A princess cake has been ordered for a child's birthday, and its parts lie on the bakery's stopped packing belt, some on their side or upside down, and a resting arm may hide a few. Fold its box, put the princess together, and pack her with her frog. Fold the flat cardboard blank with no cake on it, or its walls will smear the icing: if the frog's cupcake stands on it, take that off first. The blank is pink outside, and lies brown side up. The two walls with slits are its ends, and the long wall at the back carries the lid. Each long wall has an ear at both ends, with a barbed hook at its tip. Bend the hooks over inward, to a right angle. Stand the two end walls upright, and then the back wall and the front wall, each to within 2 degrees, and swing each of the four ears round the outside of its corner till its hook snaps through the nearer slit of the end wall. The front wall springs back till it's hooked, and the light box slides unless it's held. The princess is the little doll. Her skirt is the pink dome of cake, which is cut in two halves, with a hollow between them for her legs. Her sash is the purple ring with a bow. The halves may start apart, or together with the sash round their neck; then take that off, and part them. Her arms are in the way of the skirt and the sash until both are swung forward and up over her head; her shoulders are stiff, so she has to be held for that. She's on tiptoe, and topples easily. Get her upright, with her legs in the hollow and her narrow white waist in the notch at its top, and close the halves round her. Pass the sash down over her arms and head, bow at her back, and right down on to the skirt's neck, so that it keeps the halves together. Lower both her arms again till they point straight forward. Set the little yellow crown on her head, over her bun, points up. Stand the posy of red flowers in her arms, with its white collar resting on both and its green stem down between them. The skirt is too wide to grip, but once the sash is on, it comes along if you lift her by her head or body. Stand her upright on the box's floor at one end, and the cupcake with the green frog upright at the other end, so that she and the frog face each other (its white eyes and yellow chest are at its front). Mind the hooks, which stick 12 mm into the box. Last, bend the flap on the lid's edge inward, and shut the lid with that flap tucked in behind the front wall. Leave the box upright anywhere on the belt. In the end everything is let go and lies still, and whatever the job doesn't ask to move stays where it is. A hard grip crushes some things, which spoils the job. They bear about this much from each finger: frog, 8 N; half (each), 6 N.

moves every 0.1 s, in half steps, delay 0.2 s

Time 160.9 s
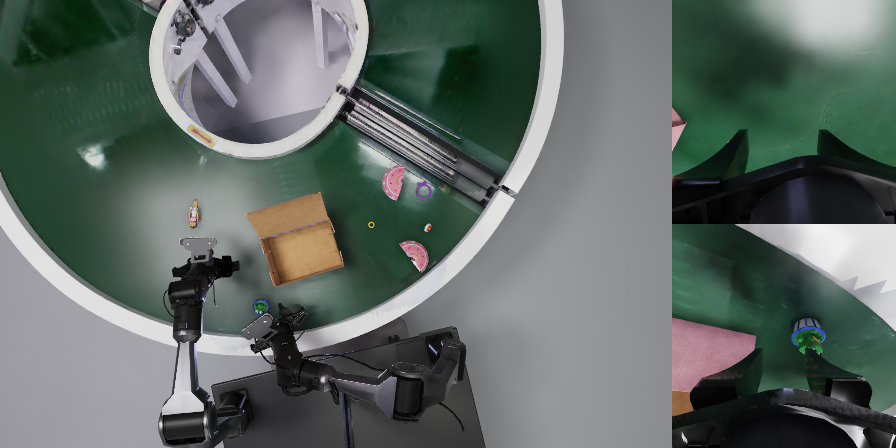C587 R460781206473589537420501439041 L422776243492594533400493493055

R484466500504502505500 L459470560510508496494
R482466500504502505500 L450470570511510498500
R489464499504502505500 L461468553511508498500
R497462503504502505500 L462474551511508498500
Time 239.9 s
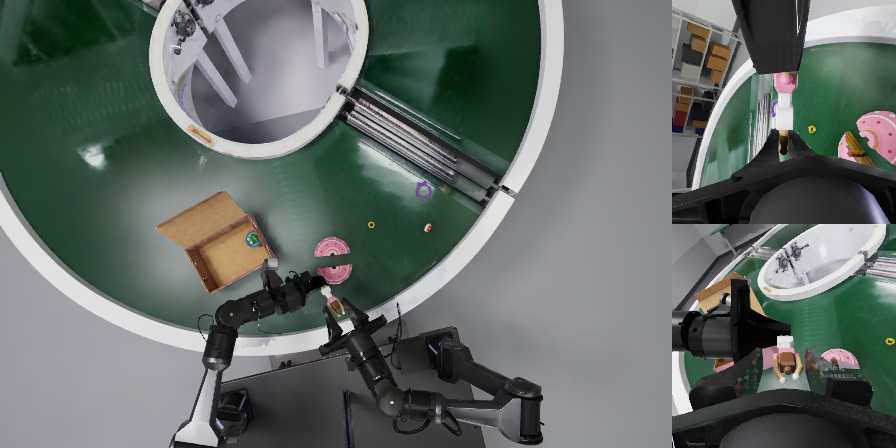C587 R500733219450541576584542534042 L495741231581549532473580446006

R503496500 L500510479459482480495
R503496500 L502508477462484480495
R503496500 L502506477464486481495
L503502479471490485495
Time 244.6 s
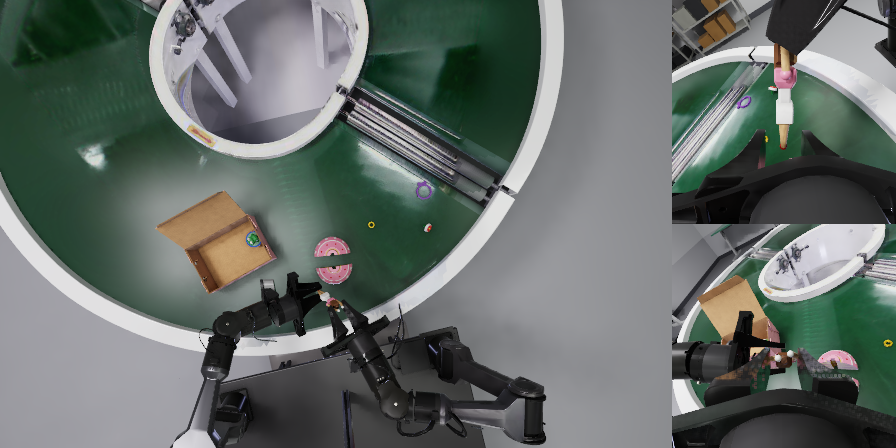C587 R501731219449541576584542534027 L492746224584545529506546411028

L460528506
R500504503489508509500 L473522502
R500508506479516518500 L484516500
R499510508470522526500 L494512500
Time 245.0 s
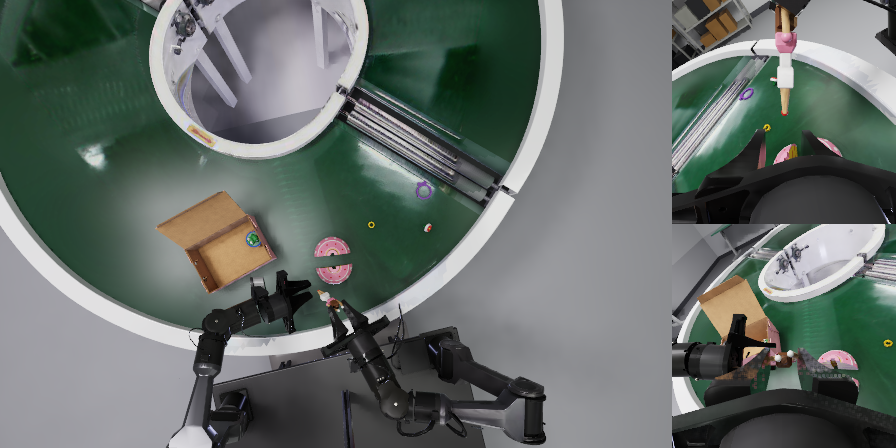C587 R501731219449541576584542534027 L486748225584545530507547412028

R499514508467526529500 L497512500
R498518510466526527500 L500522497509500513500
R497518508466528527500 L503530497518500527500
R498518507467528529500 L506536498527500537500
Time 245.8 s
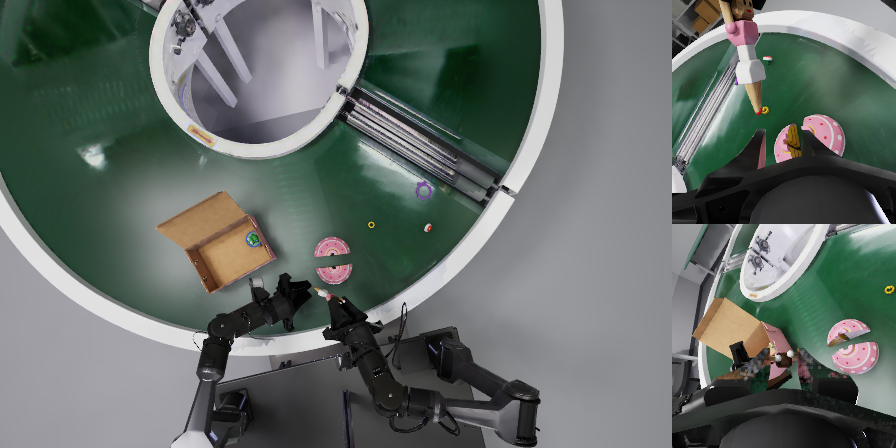C587 R502734222457551574572569494027 L486754225576555535496558418028

R497516505467530529500 L503530500535506544500
R497516505465530530500 L501530502537506545500
R497516505467530532500 L500528503538508544500
R495516504467532532500 L500528503538508544500
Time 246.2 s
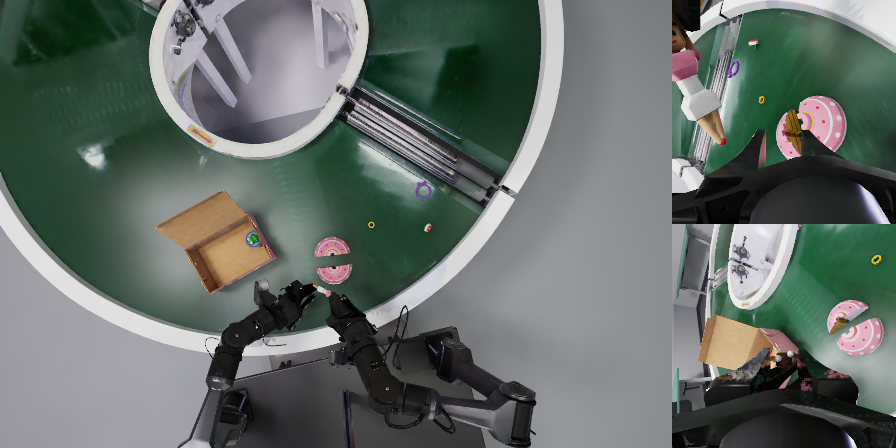C587 R502736223461558572558576471027 L489759223566563542480568430028

R493516504467532532500 L500526506539510545500
R493514504467532532500 L498526507539510545500
R493514504468532530500 L495524510542510545500
R493514501468532530500 L495522510542512545505
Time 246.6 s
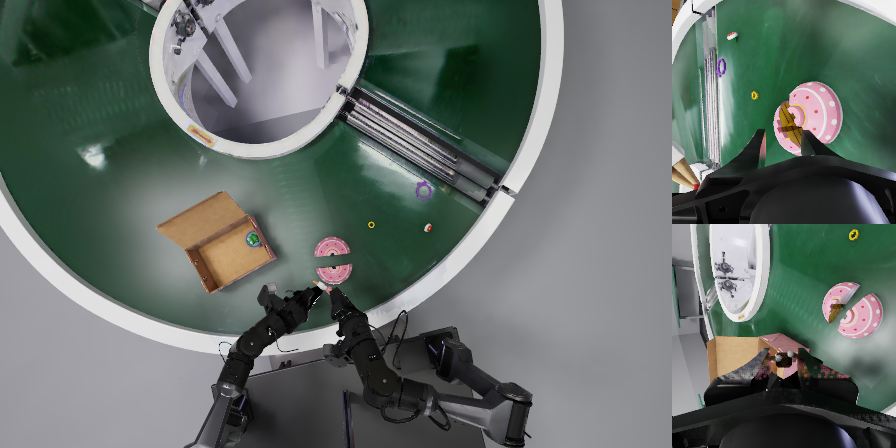C587 R502738225465563569539577450027 L491764221556567548461573443028

R493514501468532533500 L494520511544512547505
R493514501468532533500 L493518514545512548505
R491512502468534533500 L492518515546514547500
R487510501468534533500 L493516517546516547500
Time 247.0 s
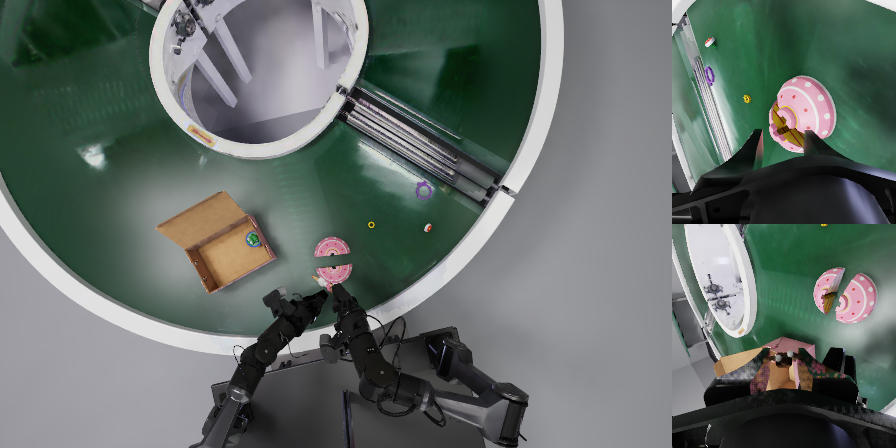C587 R502740226468569565518572433027 L493769219548570553443571459032

R487510501468534533500 L492514518548516549500
R489510499468534533500 L493516519546514547505
R489510499468534533500 L493516522548516549505
R489510499468534533500 L494514524549518547505
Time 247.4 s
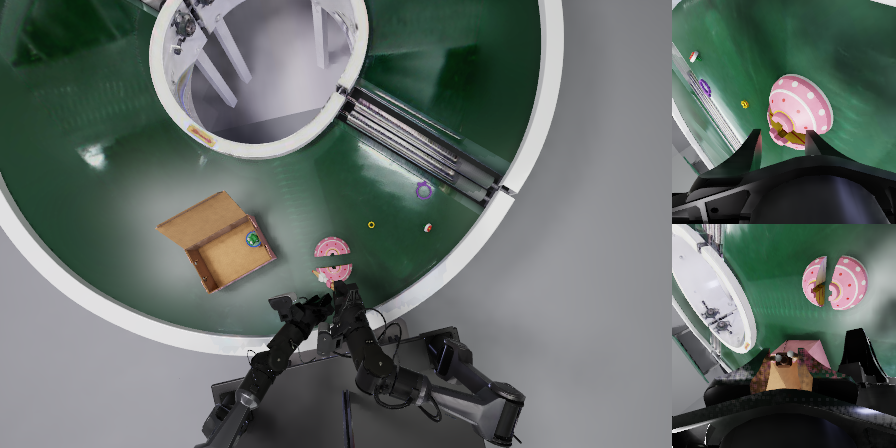C587 R502742228471574561494562422027 L494773217541569560426564477035

R489510499469534535500 L494510524551518549500
R487510498469536535500 L495508525552520548500
R485508498469536535500 L497504527552520548500
R483506499469536535500 L498502528554518546506
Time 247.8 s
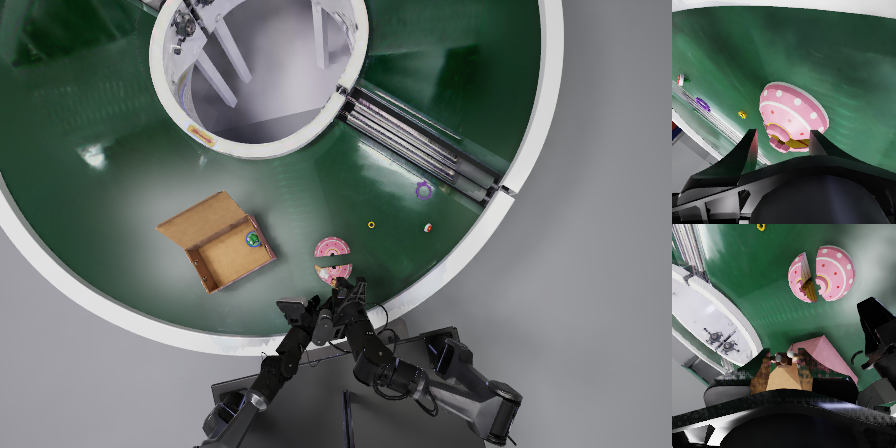C587 R503744229472578556470548418027 L495778216535567566413550495041

R483506499469536535500 L498500528555522545506
R485506498468536533500 L499496530555522545505
R485506498469538532500 L502492530557522544500
R485504498469538532500 L505488530555522542500
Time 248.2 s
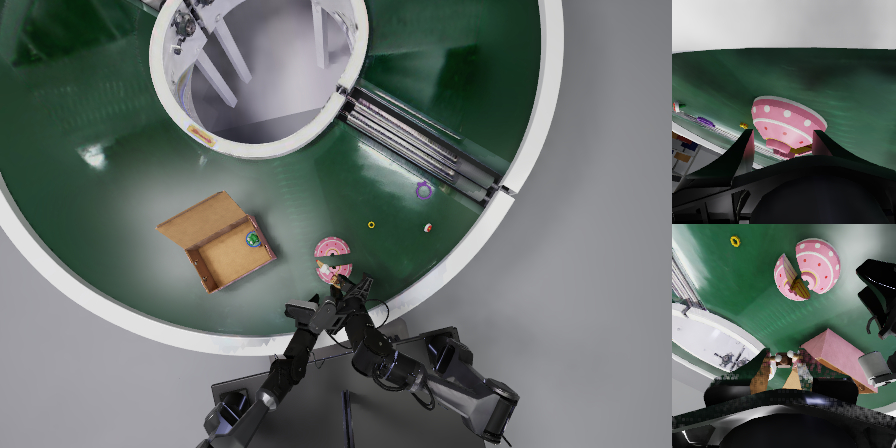C587 R503746231473582551448532421027 L496784215529563572406531511046

R483504496471538533500 L505484530555522539500
R482504497469538535500 L505484533545518530500
R482504497469538535500 L506484534538514522500
R482504497469538535500 L507482536532508515500
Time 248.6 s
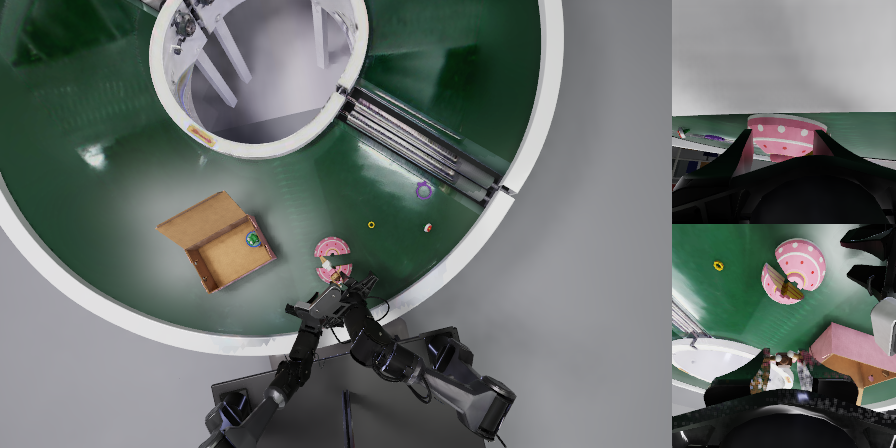C587 R503748232474585545429515431027 L496789215526558577404511524048

R480502496469538535500 L509482540529506512500
R479500497471538533500 L510478545529504509500
R479500497471540533500 L510476547528504508500
R479500497469540532500 L507472542528504505500
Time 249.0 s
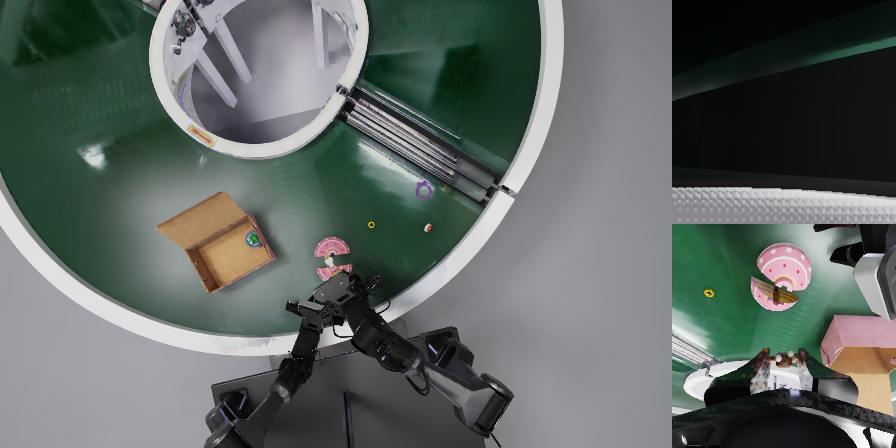C587 R503750233473588539415497447027 L495793216524560577404504527048

R479500497468540533500 L506470534527506506500
R478500496468540533500 L505470530525506505500
R478498496468540533500 L504470529525504505500
R478498496469540532500 L504470529525504505500
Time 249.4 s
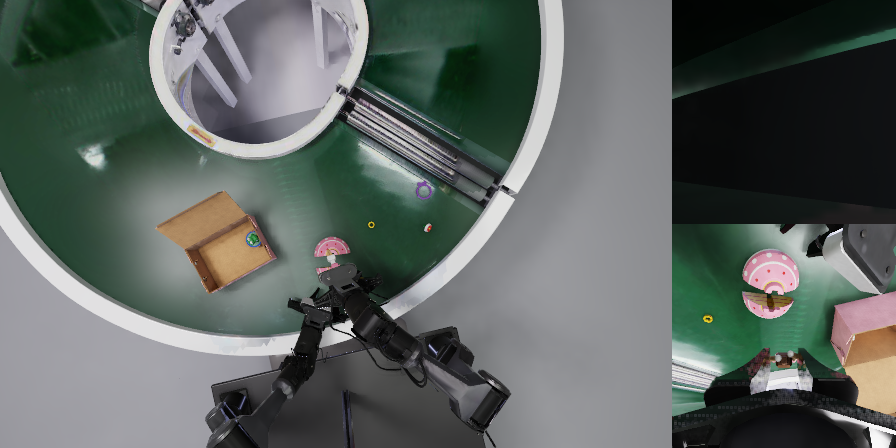C587 R503752234472590533407482469027 L496794218524558578404502528048

R478496496469540532500 L504470529525504505500
R478496496469540532500 L504472526522504504500
R478496496469542532500 L504472523520502501500
R478496496468542530500 L503472519516502500500
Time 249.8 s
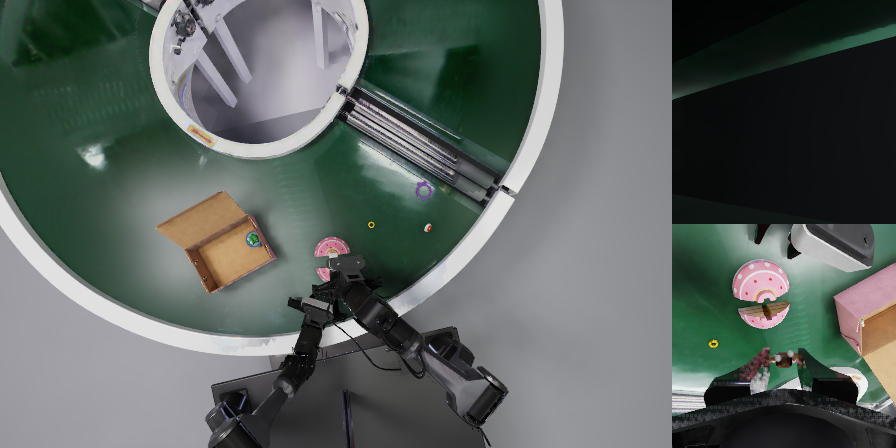C587 R503754236470591527405470493027 L496794219523557579404499529048

R476496494467542532500 L502474514511500498500
R476494494467542532500 L501480510509500498500
R476494494467542532500 L499484508506498498500
R476494494468542530500 L500488506
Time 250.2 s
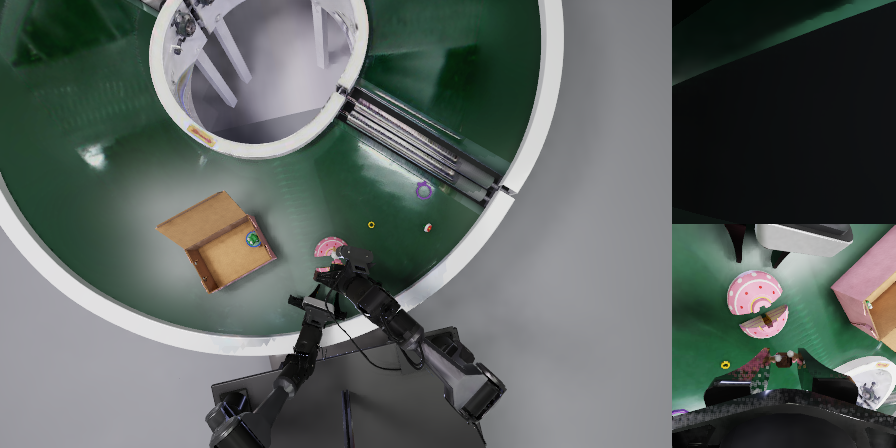C587 R503756237467592521409463520027 L497792220524553582405497530048

R475494493467542529500 L500492503
R475494493467542529500 L498494501
R475494493465542530500 L498496501
R475492493465542530500
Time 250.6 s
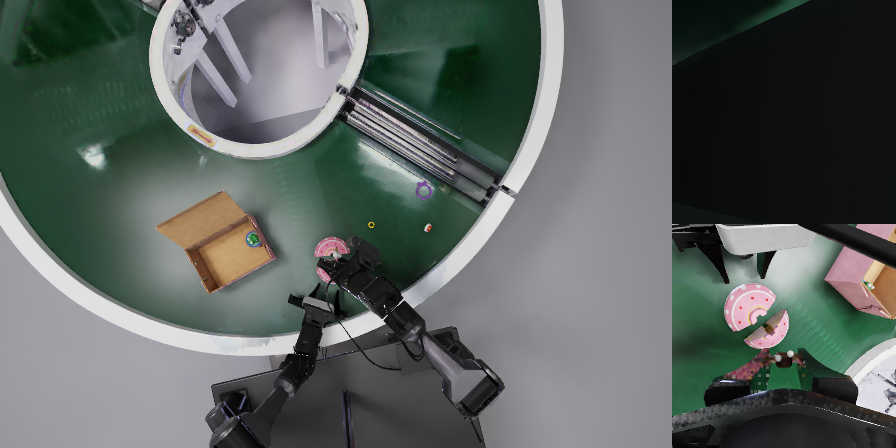C587 R502758238464592516419461545027 L497791221524551583405496530048

R475492493464542529500
R475494493466540527500
R476494491464540526500
R475492490466540527500
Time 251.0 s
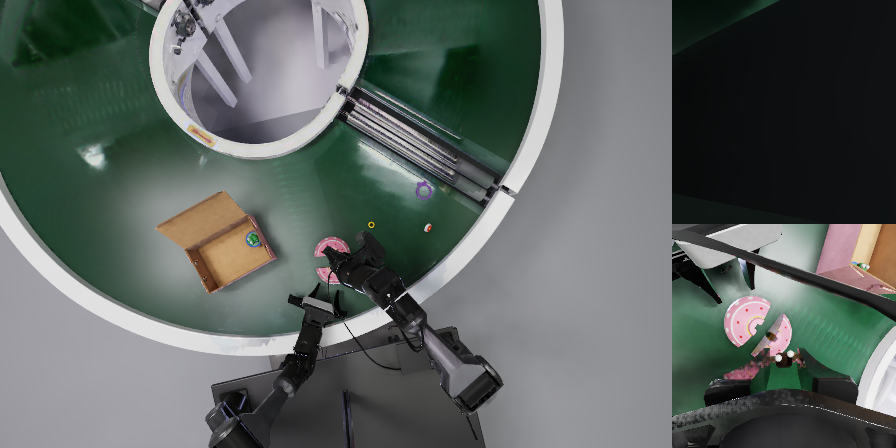C587 R502759239460591510435464566027 L497791221524551583405497530048

R475492490466538525500
R475488487474528522500
R477488486482516519500
R478484484489508518500
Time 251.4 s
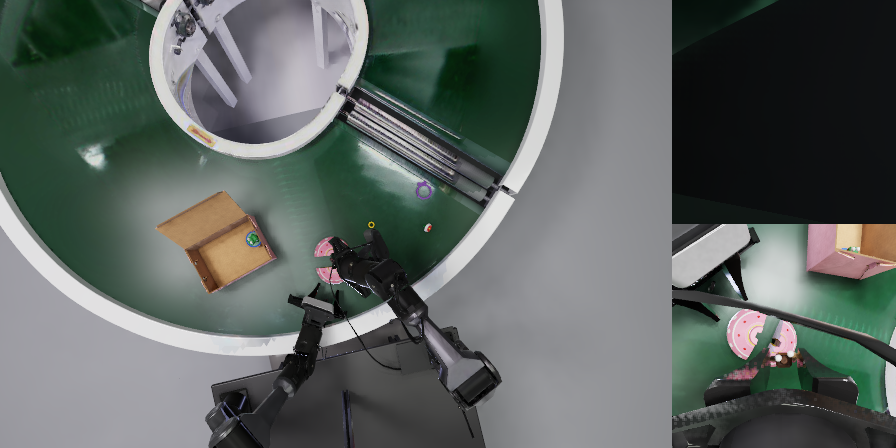C587 R502761240457590506451471582027 L497791221524551583405497530048

R478484484490506516500
R477484483492506515500
R477484483492506515500
R480484486493504514500
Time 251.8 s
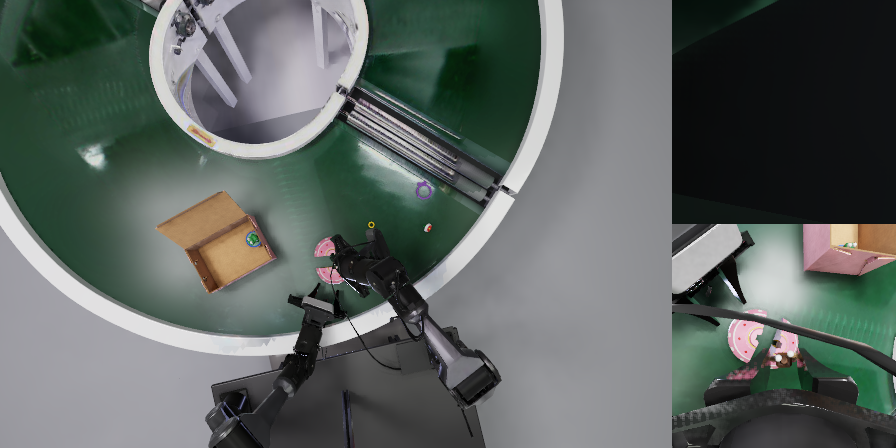C587 R502761240456589505454472585027 L497791221524551583405497530048

R482484489496504511500
R489486494499502508500
R493490498
R496494498
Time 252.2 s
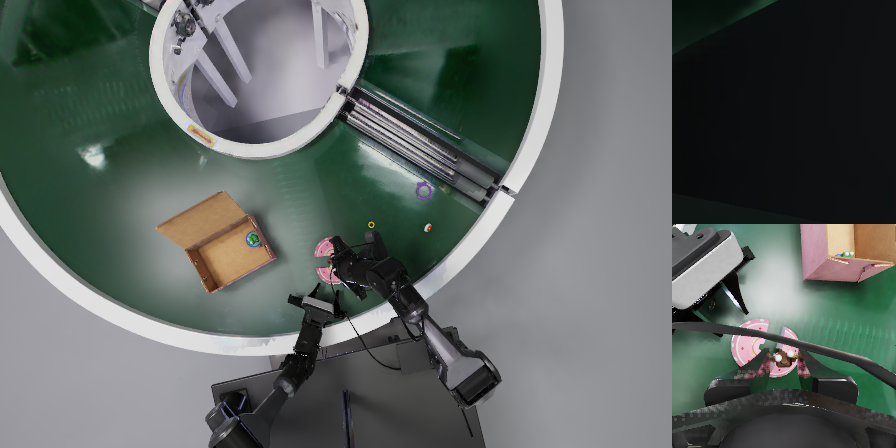C587 R500760239452588503457474586027 L497791221524551583405497530048

hold
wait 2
R498502501491510502500
R500506503483520504500
R498508504475526508500
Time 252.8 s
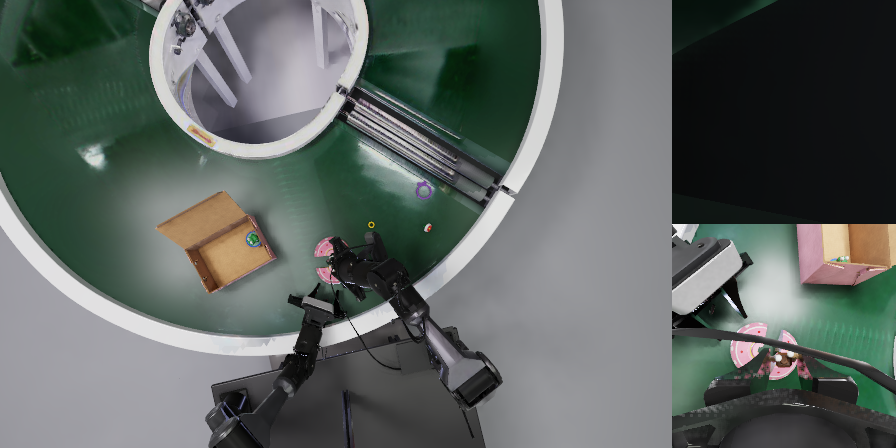C587 R499759238450587503458473587027 L497791221524551583405497530048

R501512507473530508500
R502518506471530507500
R502522506470530505500
R502526506471526504500
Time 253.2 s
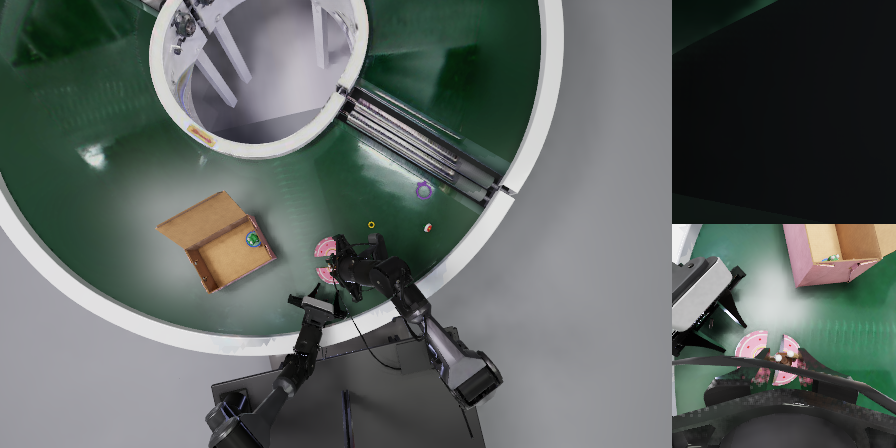C587 R498759238447585501471480594027 L497791221524551583405497530048

R502528506474522501500
R502532506479514497500
R504534505483508496500
R503532503486504496500
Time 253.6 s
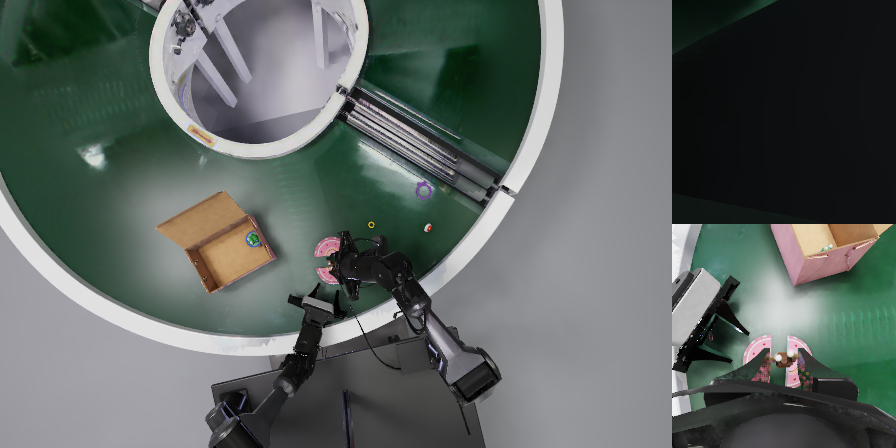C587 R498761239445583498484491598027 L497791221524551583405497530048

R504524502490504498500
R503522500492502497500
R504524499490502495500
R504528499489502496500
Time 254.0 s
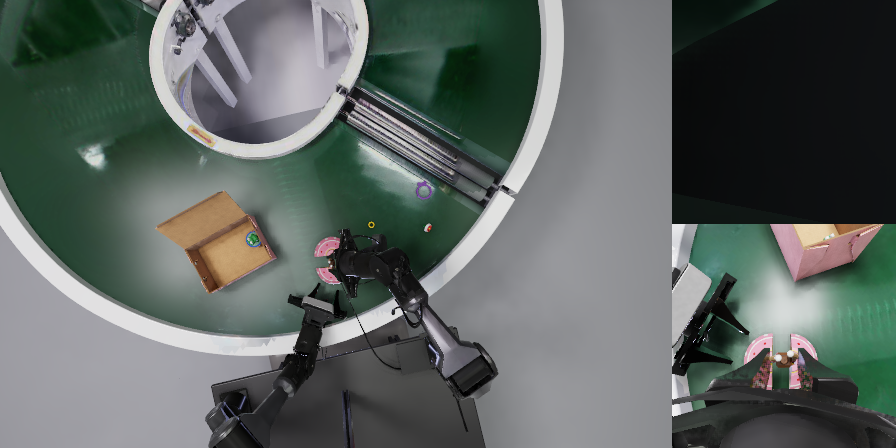C587 R498764240446584496486495599027 L497791221524551583405497530048

R504528499489502496500
R503522497490502495500
R505516496492500497500
R505512496493500498500
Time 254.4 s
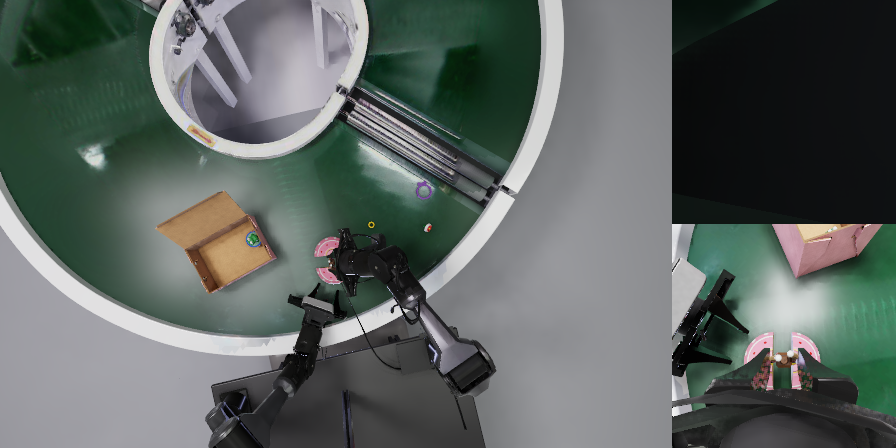C587 R498767240447585495486498599027 L497791221524551583405497530048

R505510496495500497500
R505510496495500497500
R505510496493500498500
R505508496
R505504496
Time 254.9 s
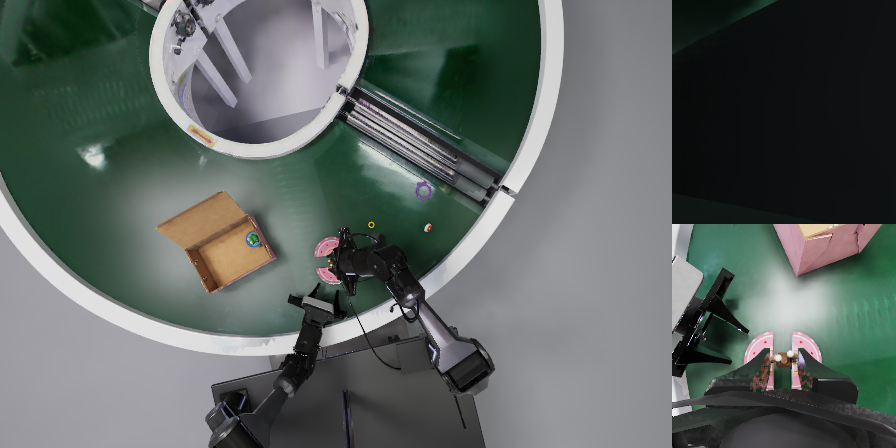C587 R498768240447585494487499599027 L497791221524551583405497530048

hold
hold
hold
hold
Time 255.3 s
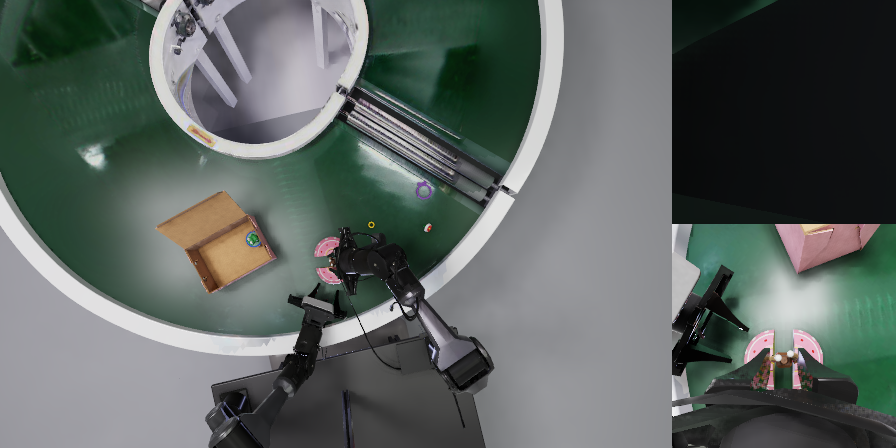C587 R499769240448585493487500599027 L497791221524551583405497530048

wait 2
R500512503 L501502502
R498522504502500499500 L501506504
R498532504 L501508507
R498540504 L501510510
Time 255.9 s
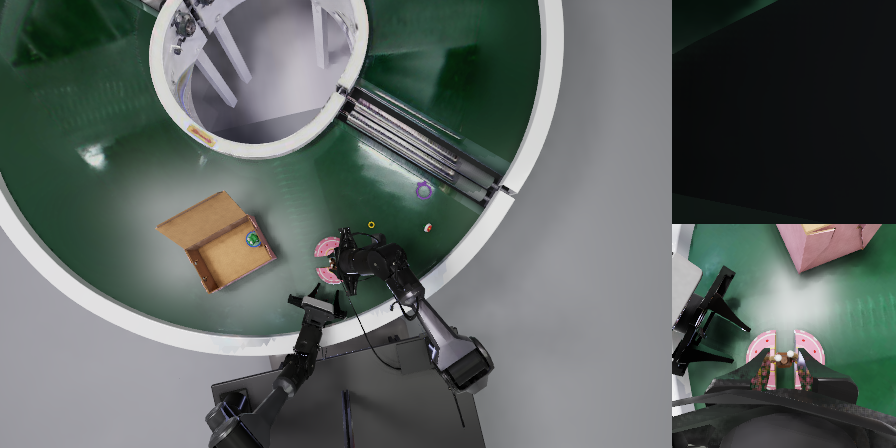C587 R499769240448585492487502599027 L497791221524551583405497530048

R498540504 L502514511
R498540504503500497500 L501516510
R497528503 L502514514
R498516501 L501510520
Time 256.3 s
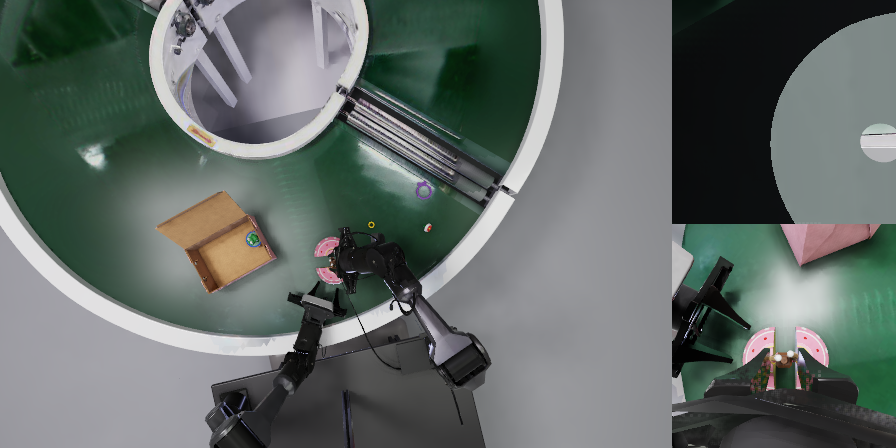C587 R499774240449585491487502599027 L497791223524551583404497529048

R497508505 L500506524
R496506511 L498506523
R496504517 L497508521
R494500521506496500500 L499508520
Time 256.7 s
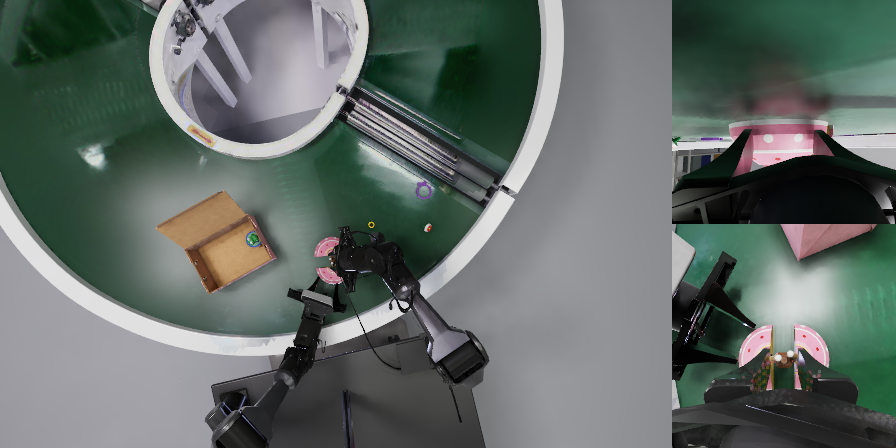C587 R499777241449586492488503599027 L496792226524550583404497529048

R499500517 L500510521
R501500510 L500512521
R502500506 L499512520
R502500506 L497512518
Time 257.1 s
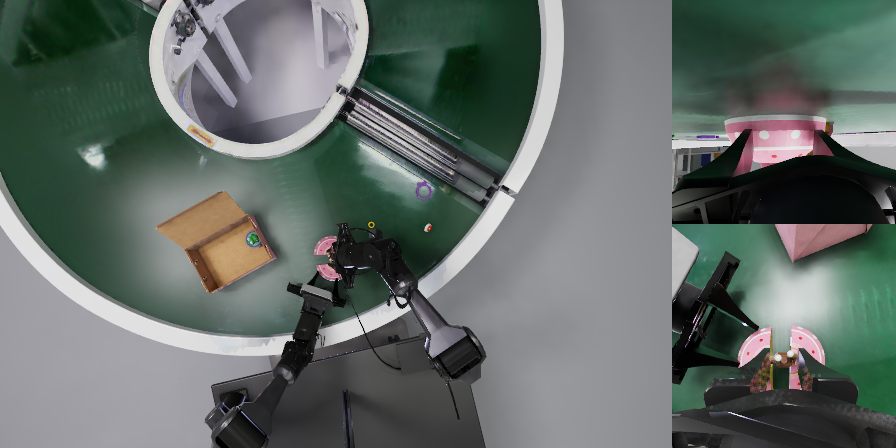C587 R498777243449586492488502599027 L496791230524549584404497529048

R502500506 L498510513
L497512508
L495512504
R500500497502498499519 L495512504
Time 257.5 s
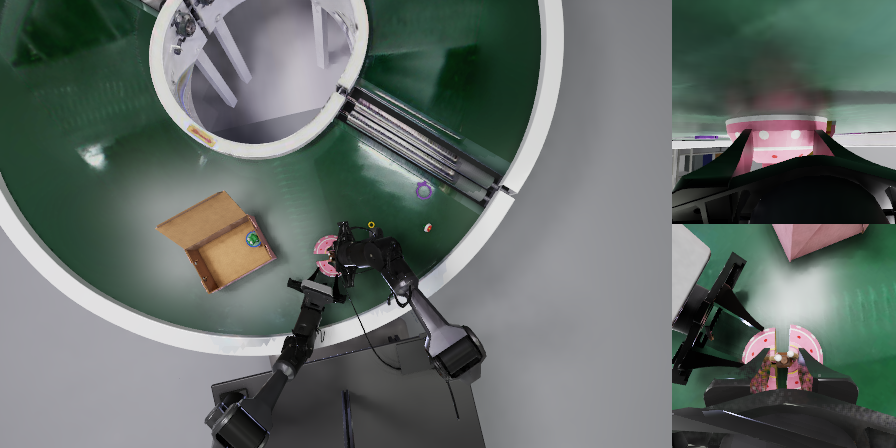C587 R498777244449586493488501599027 L496791232525550583405497530048

R500502497502500499519 L495512504
R500500500502500499511 L497512503
R500500500 L499510498
L500506497
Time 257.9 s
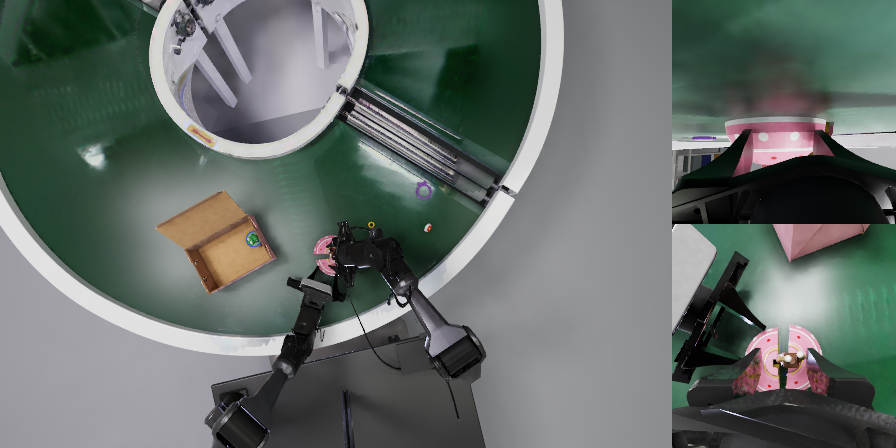C587 R498777244449586493487501599044 L496792233524550583404497529048

hold
L500500503
L500500506
L499500508
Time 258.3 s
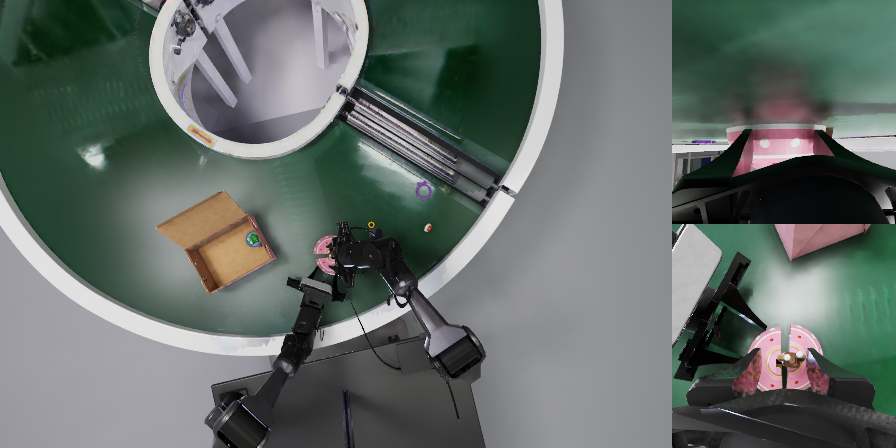C587 R498778244449586493487501599044 L496793233524551583404497529048

L499500508
L498500510
L498498510
L497500508
